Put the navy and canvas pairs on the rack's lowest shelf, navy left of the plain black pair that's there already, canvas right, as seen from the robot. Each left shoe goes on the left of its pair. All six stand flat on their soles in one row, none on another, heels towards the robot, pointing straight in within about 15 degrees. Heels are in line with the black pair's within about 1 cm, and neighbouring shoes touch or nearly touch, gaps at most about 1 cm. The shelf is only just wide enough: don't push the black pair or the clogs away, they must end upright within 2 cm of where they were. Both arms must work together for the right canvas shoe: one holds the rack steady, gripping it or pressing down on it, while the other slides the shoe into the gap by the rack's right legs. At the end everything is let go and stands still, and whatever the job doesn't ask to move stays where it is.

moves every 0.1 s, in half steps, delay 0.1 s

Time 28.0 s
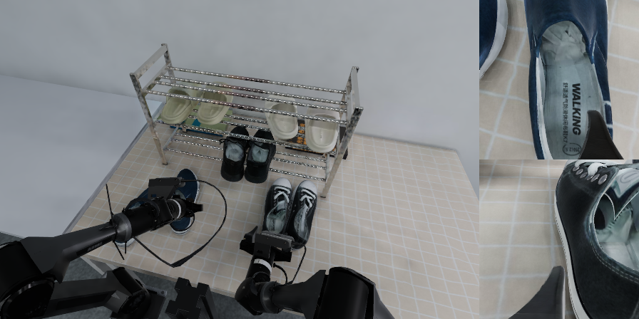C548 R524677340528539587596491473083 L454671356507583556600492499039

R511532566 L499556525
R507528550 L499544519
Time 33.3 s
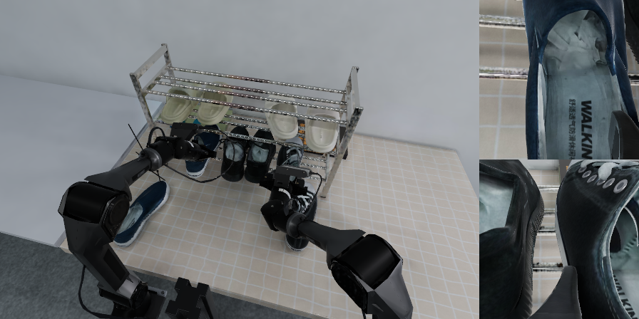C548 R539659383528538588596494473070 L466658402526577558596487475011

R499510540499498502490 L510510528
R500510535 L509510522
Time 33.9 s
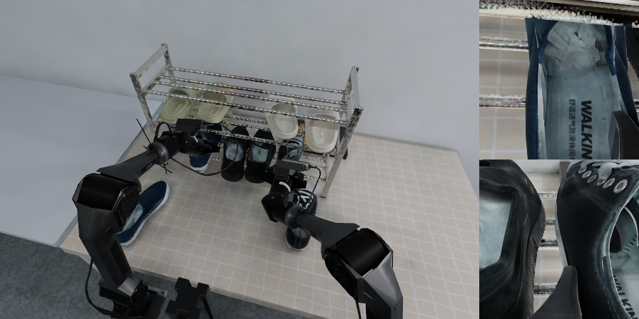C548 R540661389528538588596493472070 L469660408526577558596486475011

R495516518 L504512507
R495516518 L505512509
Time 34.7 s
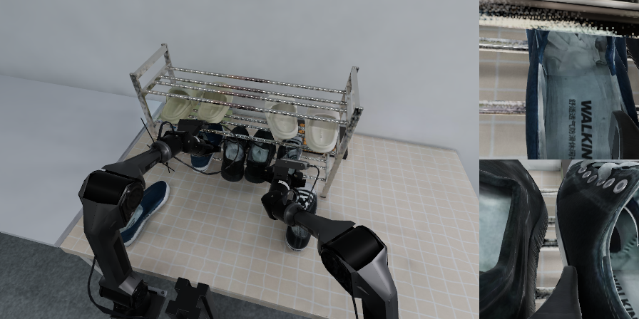C548 R540663392528538588596493473070 L469662410525578557596486476011

R495504504
R497502503
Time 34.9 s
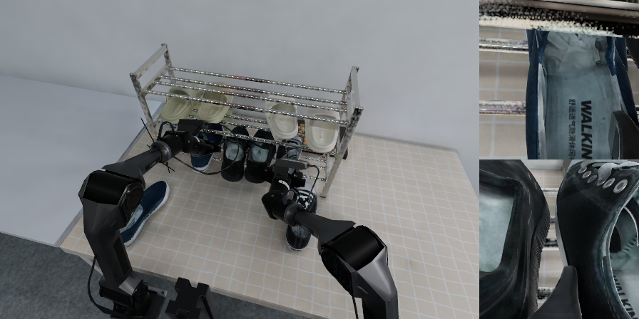C548 R540663392527538588596493473070 L469662410525578557596487476011

hold
hold
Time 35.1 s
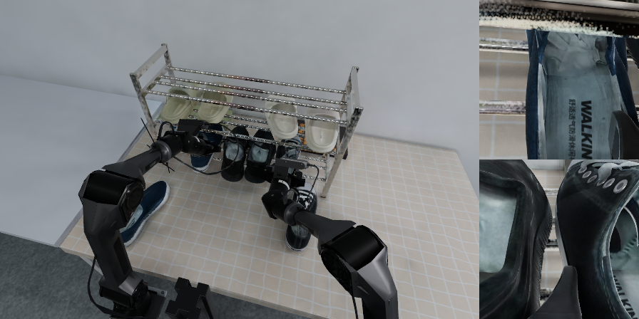C548 R539663392527538588596494474070 L469662410525578557596487476011

hold
hold
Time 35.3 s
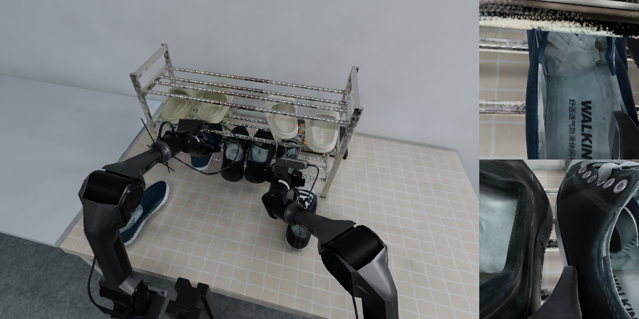C548 R539663393526538588596494474070 L469662410525578557596487476011

R500502500500500500514 L500500500500500500516
R500502500500500500507 L500500500500500500516
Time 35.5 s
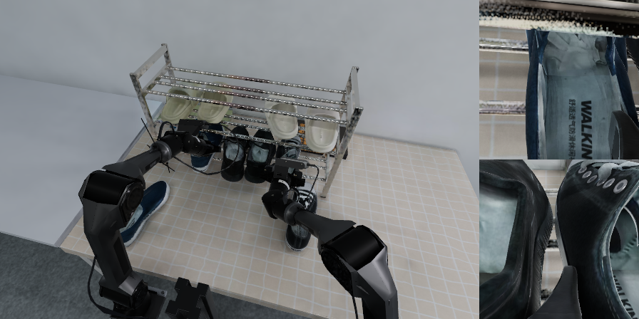C548 R539663393526538588596494474071 L469662410526578557596487475012

L499502498500500500511
R502512493 L497518489494500500500
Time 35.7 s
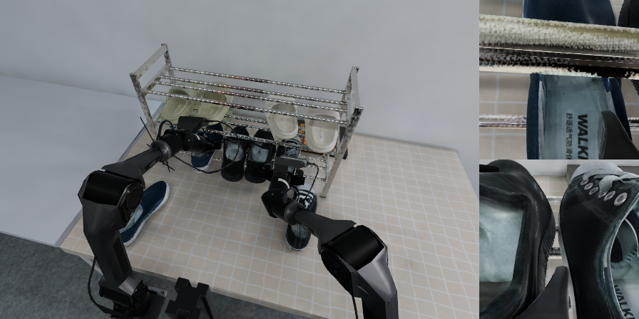C548 R539661393526537589596494474078 L470659412526575560596487475024

R504516493 L496526487490500501500
R502516493 L496526487490500503500
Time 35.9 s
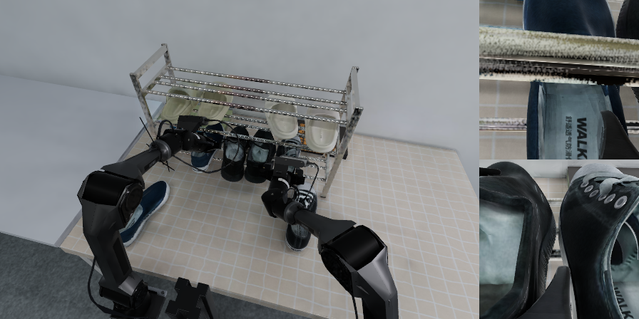C548 R539661394526536589596494474077 L470658412526575561596487475024

R502514493 L497522489492500502500
R496506474 L490494474492500500500
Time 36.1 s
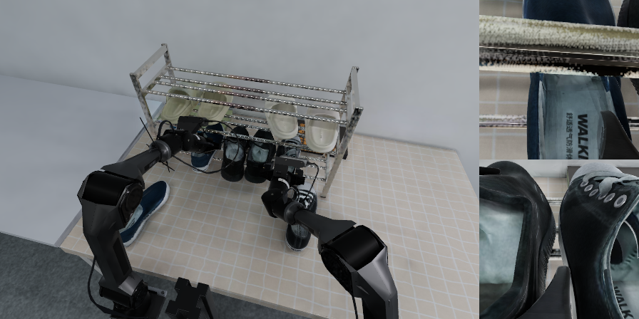C548 R539661393526537589596494474077 L470659412526576560596487475024

R489498457 L482464461
R487492456 L482452461
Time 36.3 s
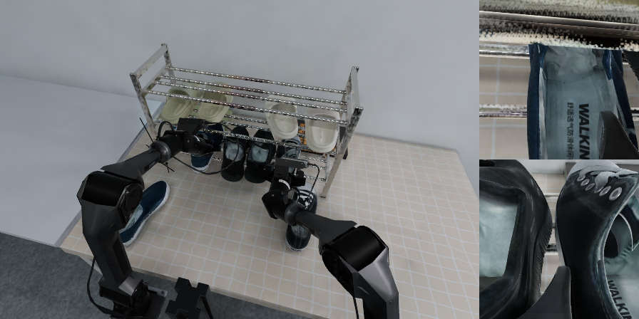C548 R540662392527537589596493474077 L469660409526578557596487475024

R477484451 L474446456500498500500
R477484444 L464450448
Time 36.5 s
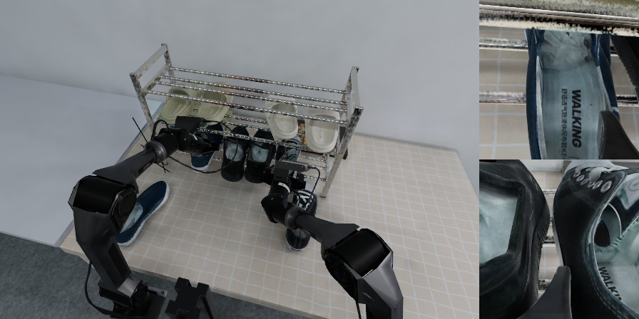C548 R538661388527538589596494474077 L468655406526578557596487474024

R482486453 L465464454499498502500
R484490455 L456480451497498503505
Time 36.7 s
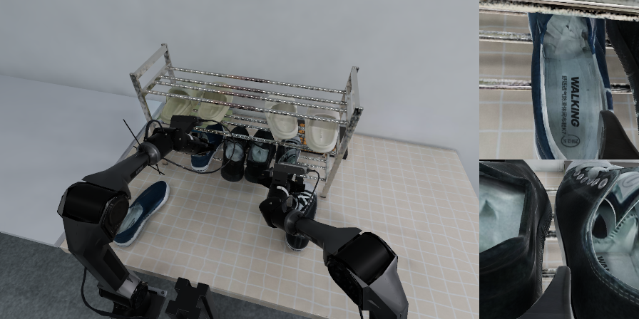C548 R537659384527537589596494474077 L466651401526578557596486474024

R488492452 L448494445497500505505
R488494447 L439502437
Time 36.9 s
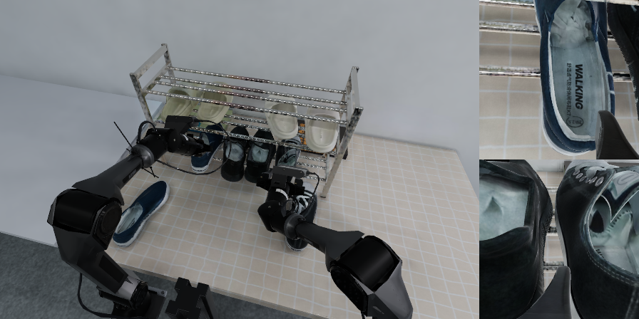C548 R536658380527537589596494474077 L463649397525578557596487475028

R491498442498500501506 L441504436499500502505
R496502439496502501506 L441504436499500502505
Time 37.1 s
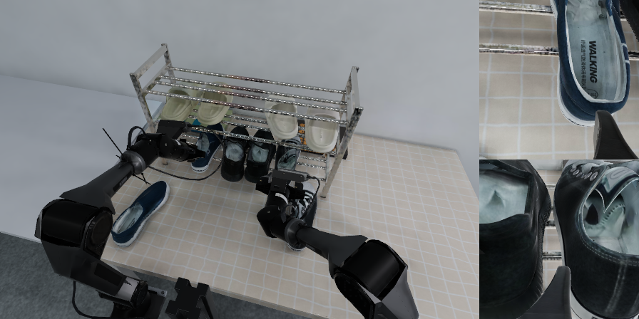C548 R535657376527537589596494474078 L458650392524579556596489474030

R500504437 L441504436
R499504456 L460502456
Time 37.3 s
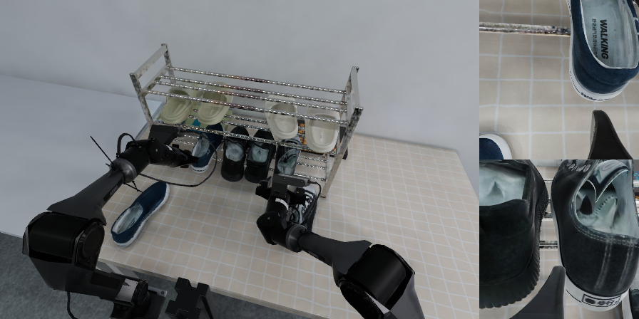C548 R535657371527538588596493474082 L453650386524580556596490474033

R501504454499500502506 L462504455500502500500
R501506448499500502506 L454504449
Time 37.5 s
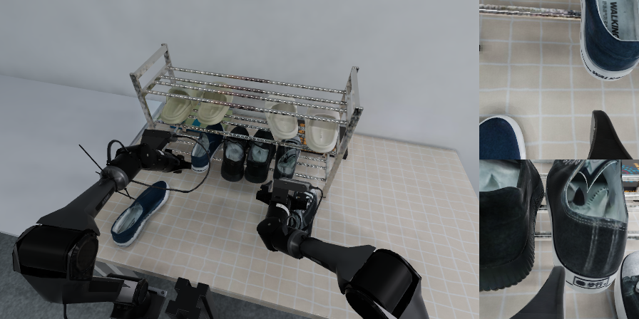C548 R535657367527538588596494473084 L449650382523580556596490474033

R504508436 L446506437499502502500
R501506454 L462504455
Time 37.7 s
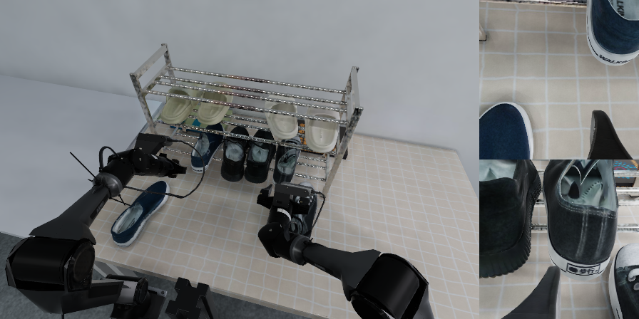C548 R536657363527539588596494473088 L445651378523580556596490474033

R503508455499502502507 L463508455498502501507
R504510449499502502507 L455514449498500501507
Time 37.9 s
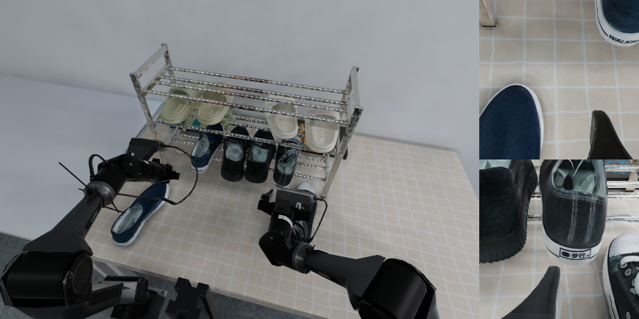C548 R536657359527539588596495473089 L441651373523580555596491473035

R507512439 L448518438
R504510457 L466512456
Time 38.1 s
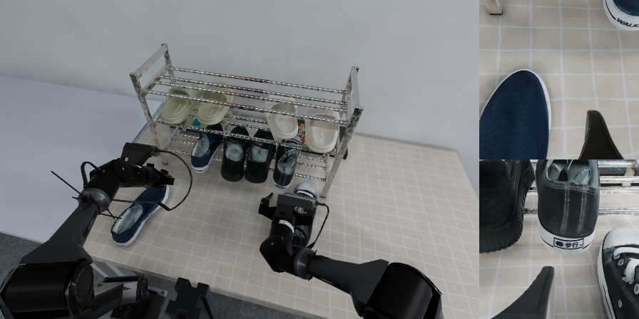C548 R536657355527539588596495473094 L437652369522581555596492473039

R506514458 L468514455498502501500
R507520454 L460518451
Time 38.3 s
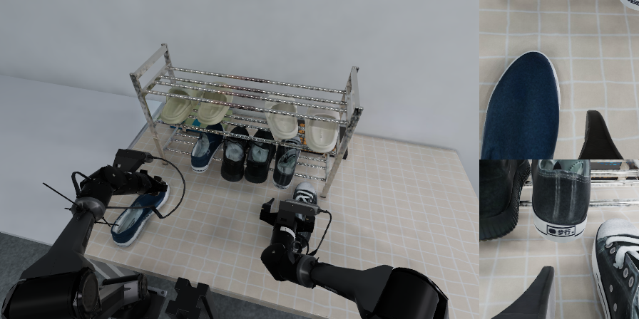C548 R537658351527539588596496472094 L434654365522581555596492473039

R511526445498502501500 L451526441499502502500
R507520460 L470518457
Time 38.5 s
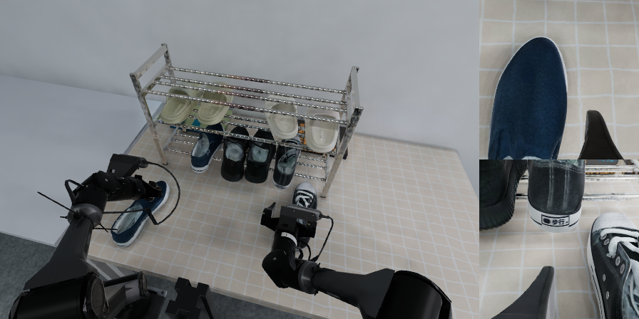C548 R538659347527539588596495473094 L430655361521581554596492474039

R509524462 L471520459
R511530459 L465526452499504498500
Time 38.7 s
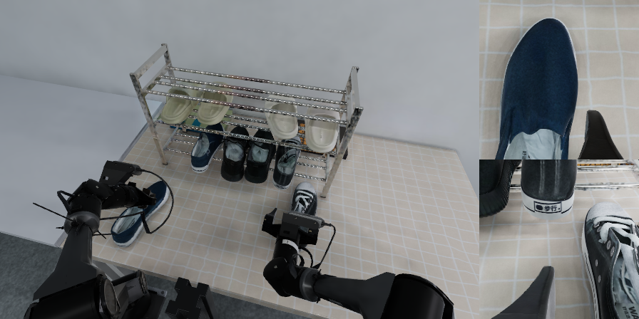C548 R539661344527540588596496472094 L427657357521582554596493473039

R513536454498500501500 L459530447
R511526466 L473522460
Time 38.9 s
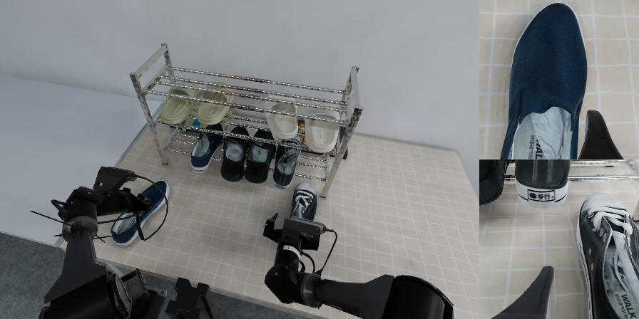C548 R540664340528540587596496472094 L423660353520582554596494474039

R508522472 L480518466500504500500
R507520475 L483516470
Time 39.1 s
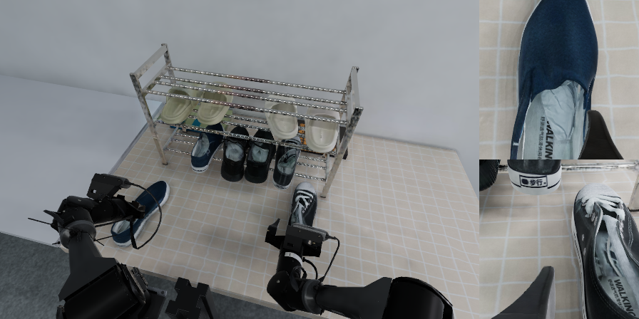C548 R541666338527541587596497471094 L420662349520582554596494473039

R507520475500502500500 L483516472
R506520479 L486512475
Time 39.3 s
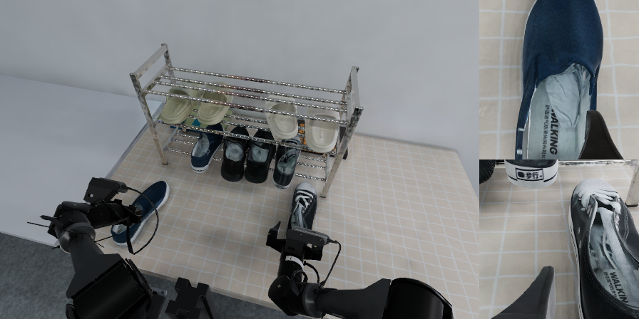C548 R541667336527541587596497471094 L418663347519582553596495473039

R507518481 L490510480
R507518483 L494508485
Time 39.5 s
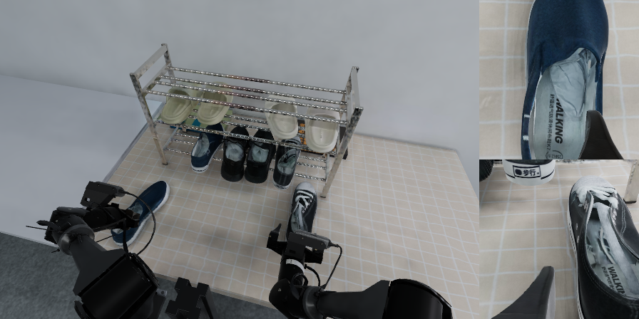C548 R541667334527540587596499471094 L416664344519582553596496473039

R506520486 L494508487
R506520486 L495508489
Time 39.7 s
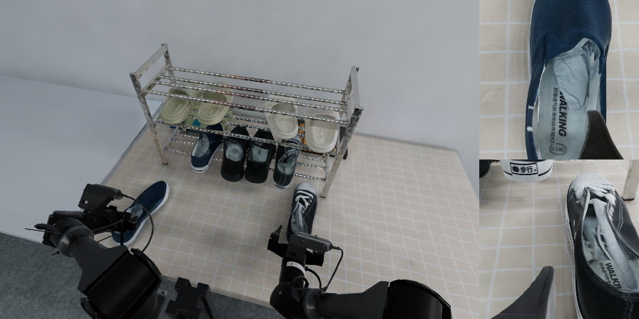C548 R542668333527540587596499471094 L415665343519582554596496472039

R506520486496500495500 L497506489
R506520486496500495500 L497508489
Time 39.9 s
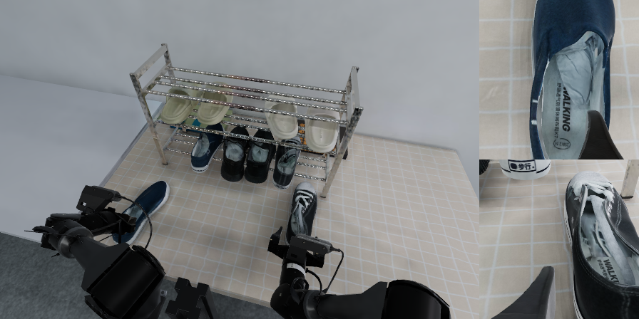C548 R542669333527540587596500471094 L414665342518582554596497472039

R505516490496500495500 L500506494
R504514493 L503504497
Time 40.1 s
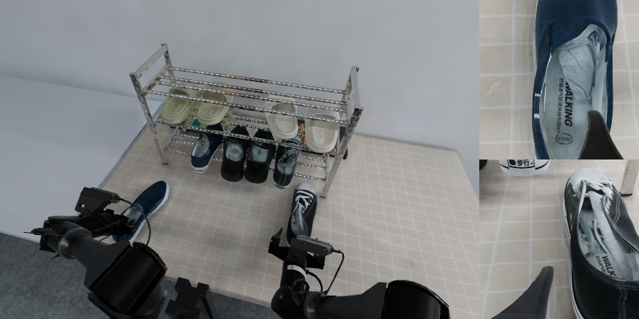C548 R542669332527540587596499471094 L413666341518582554596498472039

R503512495 L504502501
R503512495 L506502500
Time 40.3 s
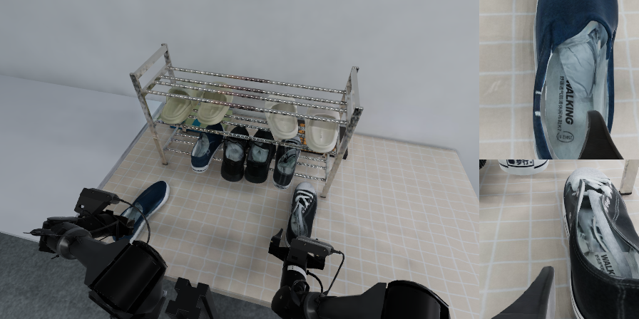C548 R542669332527541587596500471094 L413666341518582554596498472039

R503512495 L507500502
R503512495 L507500502
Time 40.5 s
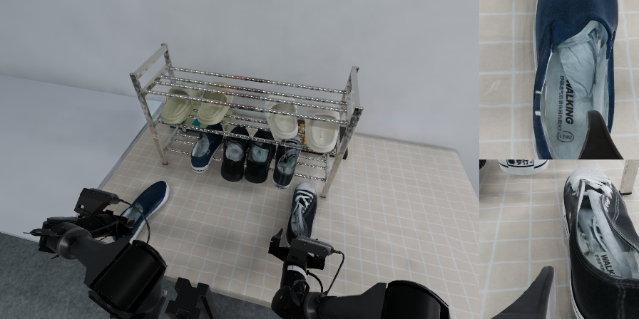C548 R542670332527541587596499471094 L413666341518582554596497472039

R503510495 L504500501
R503506497
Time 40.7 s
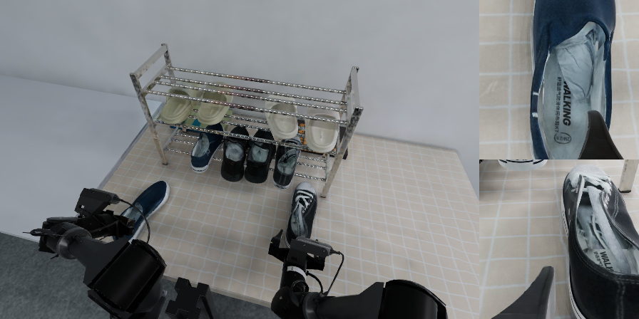C548 R543670331527541587596498471094 L413666341519582554596496472039

hold
hold
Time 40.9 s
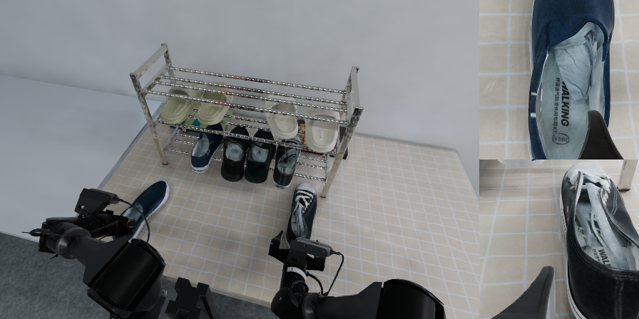C548 R543671331528541587596497471094 L414666341520582554596495472039

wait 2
R506518521 L503526510498502501500
R513538544 L508550519
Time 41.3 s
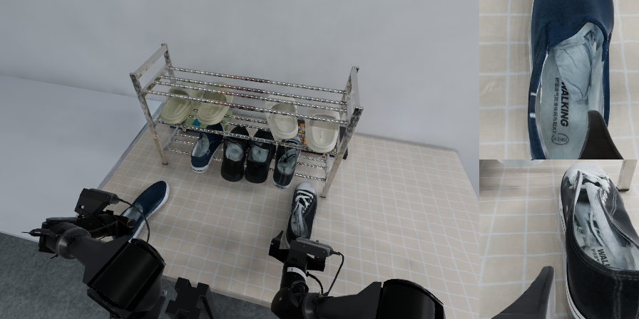C548 R543671331528541587596496471094 L414667341521582554596494472039

R511536543 L503546518
R507542550 L498548521
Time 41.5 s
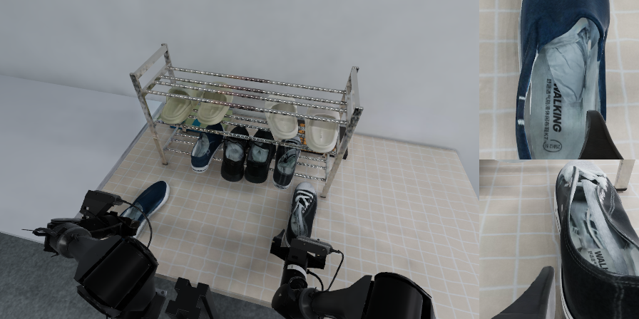C548 R545674334530540586595495469094 L415671342523582553595492471039

R506548557 L499554523
R501536546 L499542519
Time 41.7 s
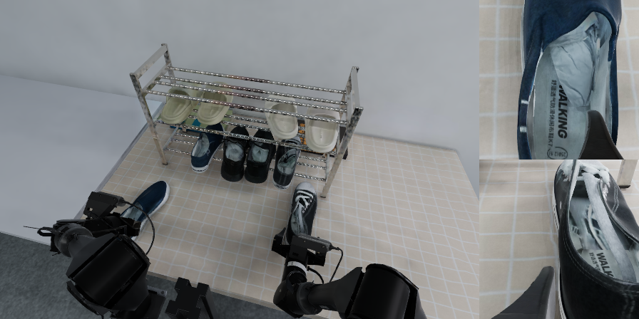C548 R547678337530541586595494469094 L415675344522582553596492471039

R494524537500496506500 L496530514
R493516531502496506500 L495522512
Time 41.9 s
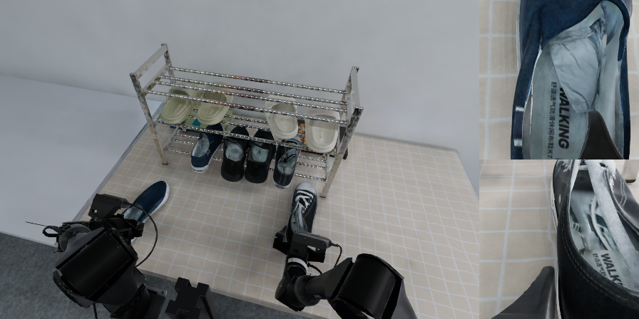C548 R548682341530541586595495470094 L416679345523582553596492472039

R493510525 L496514507
R493504517 L497508505
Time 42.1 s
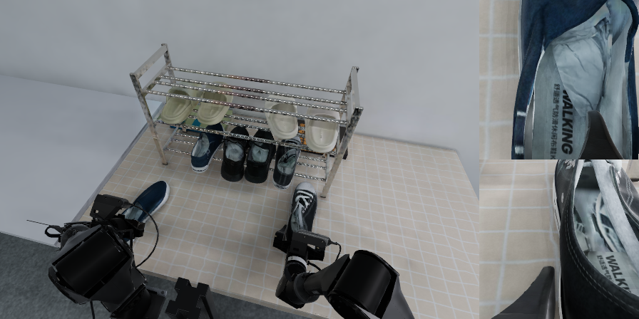C548 R548683342529541586595495470094 L416680346522582553596492472039

R491500511501498504460 L497504503501502504461
R490498509499498504460 L498502501501502504461
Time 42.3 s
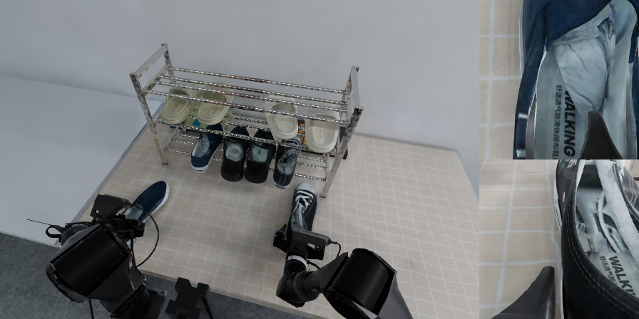C548 R548684343529541587595496470087 L415681346522582553596493472032

R492498509499500502460 L498502501499502504477
R492498509499500502460 L496500501499500502491
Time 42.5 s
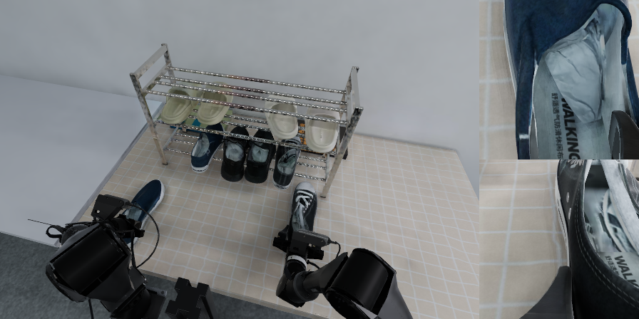C548 R548684343529541587595496471076 L416681346522582553595493471010

R494498508499500502460 L496502501499500502491
R493498506501500502460 L496500501499500502491
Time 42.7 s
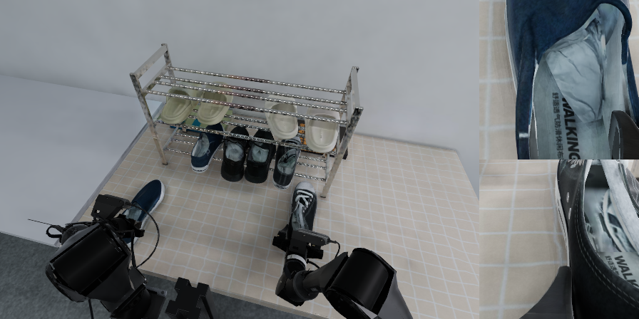C548 R548684344529541586595496470076 L416681346522582553595493471010

R492490494 L497480497
R490482482 L500460492501500502491
